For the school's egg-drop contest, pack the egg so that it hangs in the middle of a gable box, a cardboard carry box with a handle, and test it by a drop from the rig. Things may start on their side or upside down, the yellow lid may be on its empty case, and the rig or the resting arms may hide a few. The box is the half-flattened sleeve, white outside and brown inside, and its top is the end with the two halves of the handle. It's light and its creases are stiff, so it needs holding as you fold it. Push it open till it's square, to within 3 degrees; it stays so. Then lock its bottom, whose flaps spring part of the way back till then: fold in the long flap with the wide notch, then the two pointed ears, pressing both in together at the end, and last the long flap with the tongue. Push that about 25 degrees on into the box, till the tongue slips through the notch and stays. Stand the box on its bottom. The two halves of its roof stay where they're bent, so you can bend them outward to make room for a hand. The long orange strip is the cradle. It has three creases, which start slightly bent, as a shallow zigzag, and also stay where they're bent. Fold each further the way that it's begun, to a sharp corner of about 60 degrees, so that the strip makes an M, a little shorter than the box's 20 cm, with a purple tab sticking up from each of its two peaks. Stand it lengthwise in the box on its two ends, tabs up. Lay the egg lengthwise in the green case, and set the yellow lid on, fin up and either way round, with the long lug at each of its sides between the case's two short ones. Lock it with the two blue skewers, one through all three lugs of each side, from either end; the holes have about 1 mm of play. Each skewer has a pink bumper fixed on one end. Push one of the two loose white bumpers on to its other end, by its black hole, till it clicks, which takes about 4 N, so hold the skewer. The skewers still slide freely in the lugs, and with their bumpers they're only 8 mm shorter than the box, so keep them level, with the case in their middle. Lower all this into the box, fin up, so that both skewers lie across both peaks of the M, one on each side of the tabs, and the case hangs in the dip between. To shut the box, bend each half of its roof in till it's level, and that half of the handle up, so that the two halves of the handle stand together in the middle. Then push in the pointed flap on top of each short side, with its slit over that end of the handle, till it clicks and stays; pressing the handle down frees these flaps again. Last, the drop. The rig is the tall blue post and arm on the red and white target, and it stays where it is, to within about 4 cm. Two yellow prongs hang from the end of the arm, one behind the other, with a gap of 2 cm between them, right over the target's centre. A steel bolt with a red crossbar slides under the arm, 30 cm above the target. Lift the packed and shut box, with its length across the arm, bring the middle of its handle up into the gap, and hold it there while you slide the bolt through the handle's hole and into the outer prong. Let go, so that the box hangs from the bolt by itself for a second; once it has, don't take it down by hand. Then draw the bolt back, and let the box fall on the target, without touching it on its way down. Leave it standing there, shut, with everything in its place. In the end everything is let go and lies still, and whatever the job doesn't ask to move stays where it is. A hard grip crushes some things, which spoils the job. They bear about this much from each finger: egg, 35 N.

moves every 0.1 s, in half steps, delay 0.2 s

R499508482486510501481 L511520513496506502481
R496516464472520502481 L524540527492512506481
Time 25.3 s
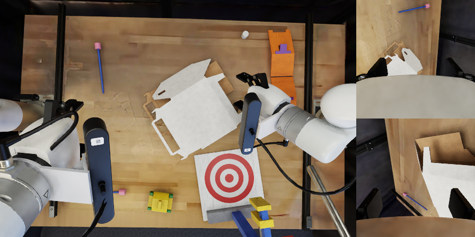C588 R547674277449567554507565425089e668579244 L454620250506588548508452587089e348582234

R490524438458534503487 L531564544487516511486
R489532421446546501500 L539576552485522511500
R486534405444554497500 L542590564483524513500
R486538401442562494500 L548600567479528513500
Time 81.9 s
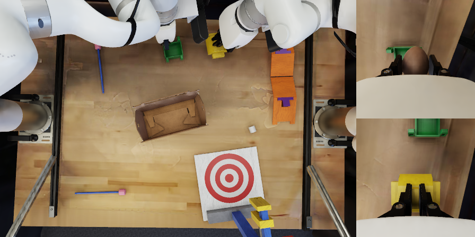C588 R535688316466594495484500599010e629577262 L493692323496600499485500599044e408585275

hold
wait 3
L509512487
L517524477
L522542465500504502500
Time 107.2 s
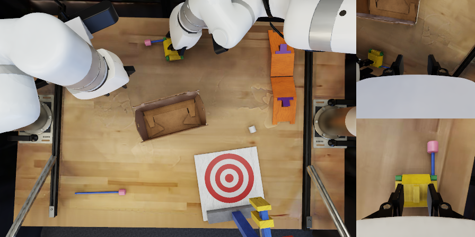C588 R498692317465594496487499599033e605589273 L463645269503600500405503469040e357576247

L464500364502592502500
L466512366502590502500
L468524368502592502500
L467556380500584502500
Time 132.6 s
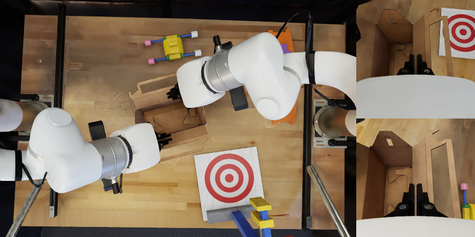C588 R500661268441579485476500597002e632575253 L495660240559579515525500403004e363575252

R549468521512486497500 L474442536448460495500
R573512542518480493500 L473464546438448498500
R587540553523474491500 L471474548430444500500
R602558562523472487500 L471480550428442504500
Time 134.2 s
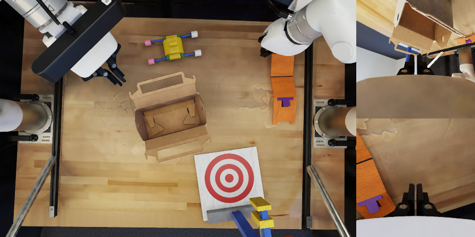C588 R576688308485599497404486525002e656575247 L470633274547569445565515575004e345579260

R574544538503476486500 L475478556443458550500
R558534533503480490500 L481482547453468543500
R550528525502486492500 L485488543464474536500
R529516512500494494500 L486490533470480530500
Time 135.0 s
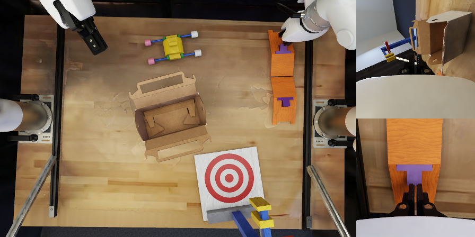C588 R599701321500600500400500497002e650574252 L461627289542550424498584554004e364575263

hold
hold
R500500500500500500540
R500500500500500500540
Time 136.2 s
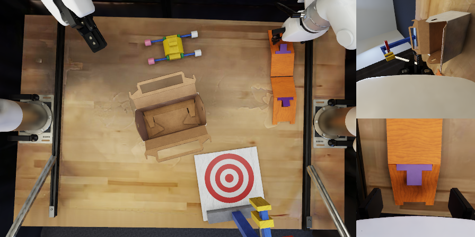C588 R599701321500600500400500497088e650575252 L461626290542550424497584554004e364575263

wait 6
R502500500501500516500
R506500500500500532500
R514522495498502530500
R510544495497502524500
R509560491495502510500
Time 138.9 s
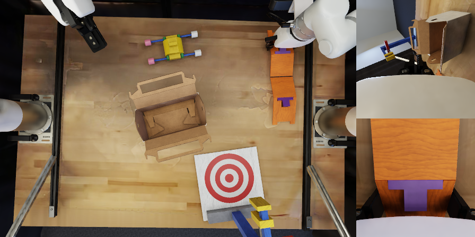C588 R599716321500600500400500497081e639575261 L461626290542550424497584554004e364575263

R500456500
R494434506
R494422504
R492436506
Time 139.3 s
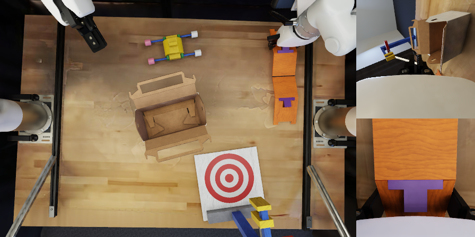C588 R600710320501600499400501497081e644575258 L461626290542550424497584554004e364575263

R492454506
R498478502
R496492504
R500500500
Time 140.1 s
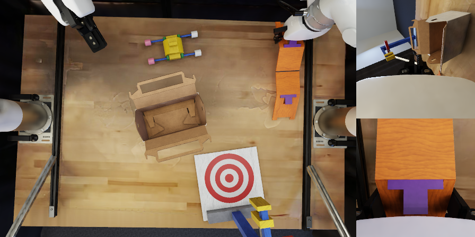C588 R599698320500600500400500497081e656575251 L461626290542550424497584554004e364575263

R482398507
R473390514504506504490
R467390514502512504490
R459394515502518502490
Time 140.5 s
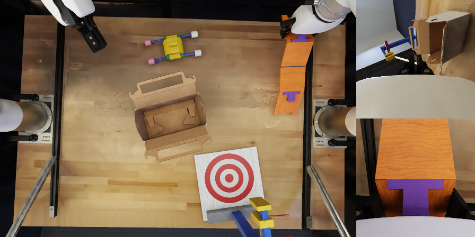C588 R597681320501600499400501498081e662577247 L461626290542550424497584554004e364575263

R451396519504522502490
R447400519504524502490
R445402521502528502490
R443404521502530502490
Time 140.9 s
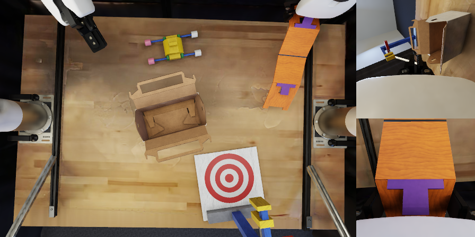C588 R589660322500600499401501514081e662577246 L461626290542550424497584554004e364575263

R441404522504532502490
R443406519502530502490
R445408519502528502490
R457430519504520500490
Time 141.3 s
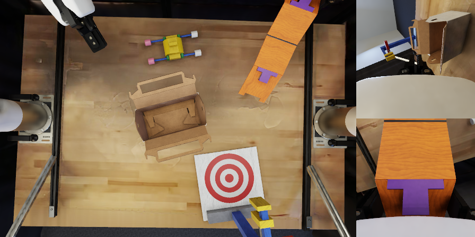C588 R578641325500600499408501538081e653575250 L461626290542550424497584554004e364575263

R469450514502514502490
R484476507500508502490
R494492504
hold
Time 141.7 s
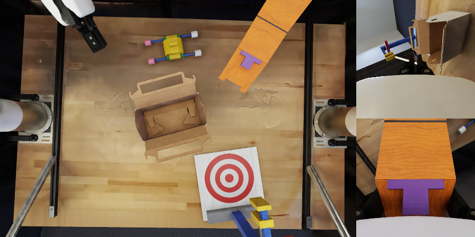C588 R571628328500600500414500551081e646574254 L461626290542550424497584554004e364575263

hold
R477490491507500512490 L524500495508494496540
R453480483515500523490 L548500491517490489540
R434470468522498535490 L569498478525488482535
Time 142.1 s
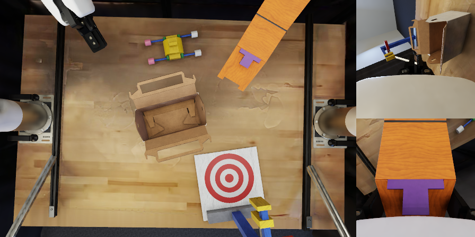C588 R570627328498600501415497552081e647574253 L463627290543551426497583555009e363575263

R419468461525498543490 L585500475531482478517
R421468455525496543490 L584500467529484478507
R423472457525498541490 L580502467527486480500
R444482465518498529490 L560502472521490487500
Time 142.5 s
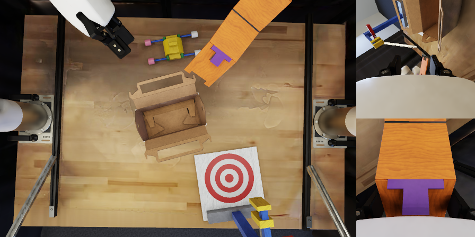C588 R553619323469593519420464549081e657576247 L479626289560557444499570571049e357576260

R464494472511496517490 L539502476513494491500
R483496487507500510490 L519502489506496496500
R498502494 L504502492
hold
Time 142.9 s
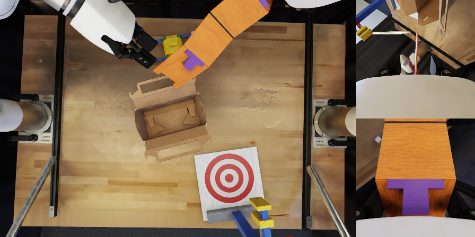C588 R542615318451582530430443542081e664577243 L491626285570558458499560580050e355576258

hold
hold
L517516491502500498500
L537532482
L550554465502504502500
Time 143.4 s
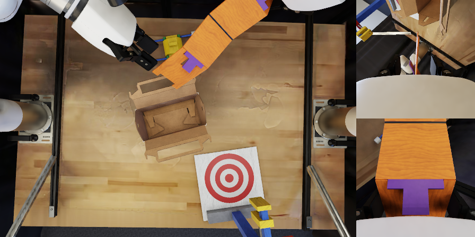C588 R542615317451582530430442542081e664578242 L492626285571557458499559580050e356576258

L560558462504504500500
L548548467
L535534476
L517514491
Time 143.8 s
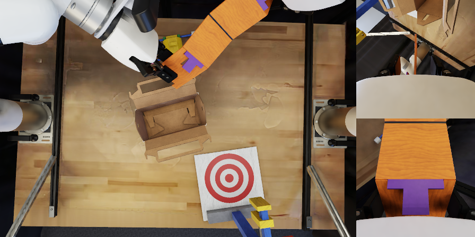C588 R542615317451582530430442542081e664578242 L502636279571557458501558582050e364574260

L504504496
hold
hold
L500500500500502500460
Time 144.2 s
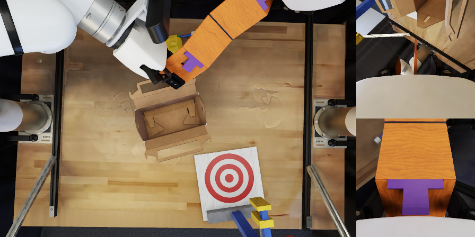C588 R542615317451582530430442542081e664578242 L506639277570558458501558582050e368574260

L500500500500502500460
L500500502500500500462
L500502502500500500480
L500502500500500500494
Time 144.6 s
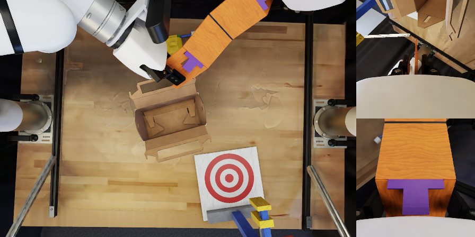C588 R542615317451582530430442542081e664578242 L506639277570557458502558582013e368574260

hold
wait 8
R498502498496496502490 L502500502504504498498
R494506498492494504490 L502500506508506496498
R490510499490492505490 L507500510514510493498
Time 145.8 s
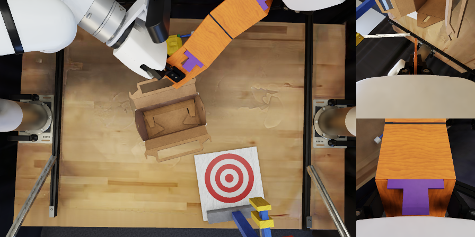C588 R542615317450582529430442542081e664578243 L506639277570557458503557582003e369574260

R488514497488490507490 L509498513517514489498
R484514493487490509490 L513496517517514489498
R484516493485488509490 L515494519519514489498
R484514493485488509490 L515492521519514487498
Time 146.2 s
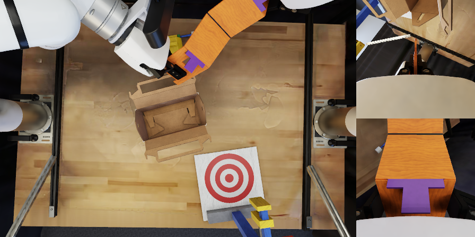C588 R540617316445581519430442542081e664577246 L507640279570558458514547587003e371574260

R484514495486490507490 L515492521517514489498
R483512491488490507490 L517492523515512491498
R483512489488490507490 L519492523515512489498
R483512489488492507490 L517492521515512491498
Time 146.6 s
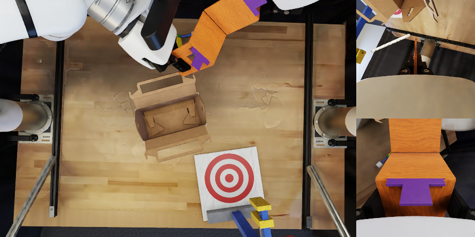C588 R536620314438579505430442542081e663577250 L510639283570558458527533590003e375574261

R483510489488492507490 L517490521515512491498
R485510489490492507490 L517492521513510491498
R487508491492492504490 L515494519510508493498
R492506494494494502490 L511494513508506496498
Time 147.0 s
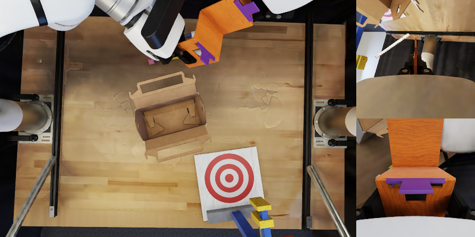C588 R533622312434575494430442542081e662576253 L513638287570558458538520590003e379574262

R494504496496498502490 L509496509506504498498
R496502496 L504498504
hold
hold
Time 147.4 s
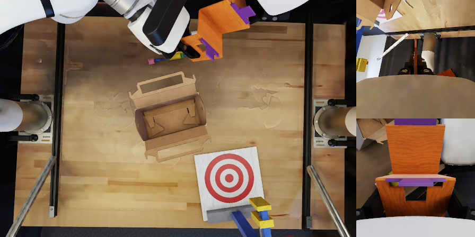C588 R531623310433573489430442542081e661576254 L515637289570558458542514589003e382574262

hold
R498500498500498500514
R498500500500498500508
R500500500500500500507
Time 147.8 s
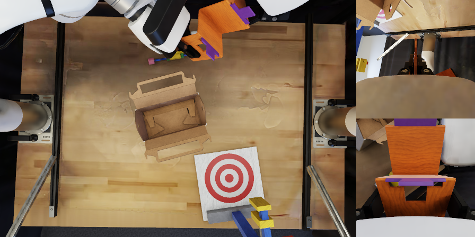C588 R531623310433573489430442542081e661576254 L515637290570558458543514589003e382575262

hold
hold
hold
hold
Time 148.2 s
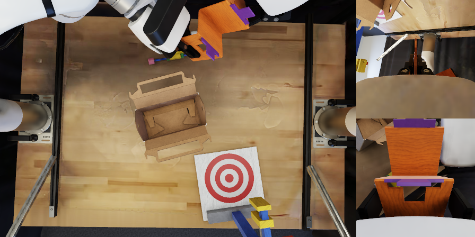C588 R531623310433573488430442542088e661576254 L515637290570558458543514589003e382575262

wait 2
R508492502
R516482503
R520472505
R522470507
R529460508506506494500
R535452510511512487500
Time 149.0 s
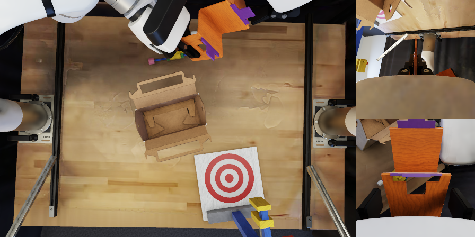C588 R535620311433573488430443542088e663577253 L515637290570558458543514589003e382575262

R535436508523516483500 L502492492490492503498
R537432508530522474500 L501482482478486505498
R526436500529520478500 L502476472470482506498
R518444501525516484500 L502474470466478508498
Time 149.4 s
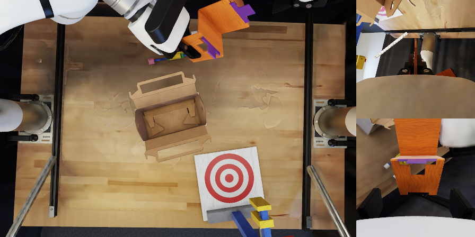C588 R544611314444583505427448544088e665577249 L516636288571556458538520590003e381574262

R514462501517512489500 L500480474474486508498
R506472500512508493500 L501486482482490503498
R504488500506502496500 L502494492492494500498
R498496498 L498500496
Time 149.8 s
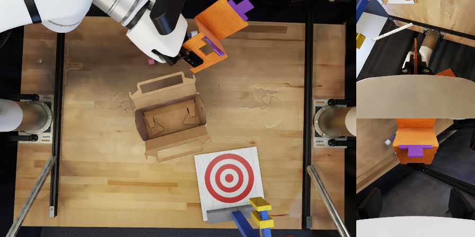C588 R548602314456586524426450545088e664577245 L516631283574551456525541588003e378574261

hold
hold
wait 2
R481510481500500500460
R464520462500500500460
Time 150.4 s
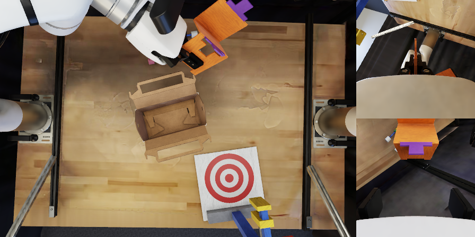C588 R548601314457587526425450544088e663577245 L516630282574550456524543587003e377574261

R451540455500498498470
R448550461500500500489
R463552482
R478546501
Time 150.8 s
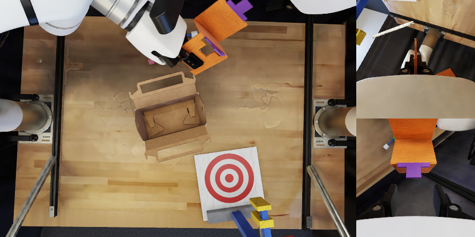C588 R540605308456586526427449545049e662577245 L516630282574550456524543587003e377574261

R492526506
R500510502
hold
hold
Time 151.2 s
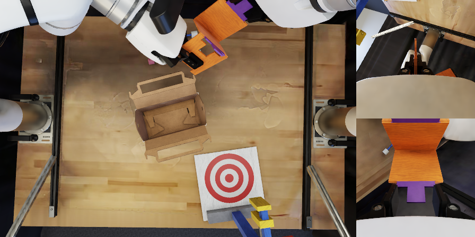C588 R536613307457586526426450545048e659576245 L516630282574550456524543587003e377574261

R500500500500500500460
R500500500500500500460
R500500500500500500464
R500500500500500498478
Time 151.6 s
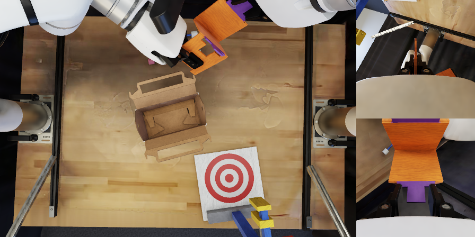C588 R536612307457586526426450545030e659576245 L516630282574550456524543587003e377574261

R500500500500500498478
R500500500500500500478
hold
hold
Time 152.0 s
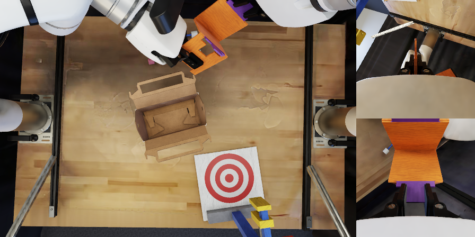C588 R536612307457587526426450545023e659576246 L516630282574550456523543587003e377574261

hold
hold
L502500500500500500528
L502500500500500500528
L500500500500500500521
L500502498500500500506
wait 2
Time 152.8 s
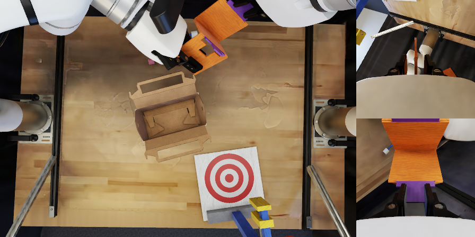C588 R536612307457587526426450545023e659576246 L516630282574550456523542587029e377574261

hold
R500498500 L481488509
R500496500 L463476518
R500494500 L440456538
R500494500 L421448545
R491502487496504498490 L423446553
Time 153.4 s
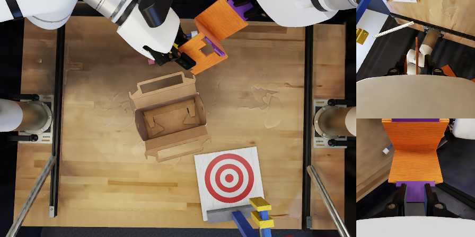C588 R536612307457587526426450545023e659576246 L510627285574550455524543587029e373574261

R484510473492510496490 L433454552500498502500
R471518446483520491490 L457496547505498512500
R462524428477528489490 L478528541509496517500
R446530405475532485490 L498574534512496529500
